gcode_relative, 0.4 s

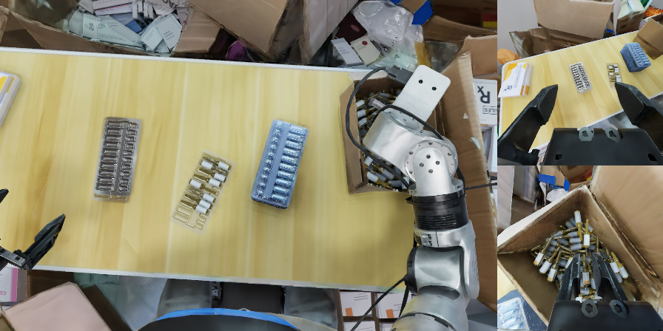R 337 -238 106, 41 -37 -83, -54 -84 11, 14. L 166 281 207, 75 -32 -58, -37 -93 4, 82. Camera 113 -3 753, 22 1 -98, 4 -100 0

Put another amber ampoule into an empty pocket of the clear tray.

T1 G91 G1 X0.6 Y0.4 Z-0.3
T2 G91 G1 X0.0 Y0.0 Z0.0 A0.0 B0.0 C0.0 S82.0
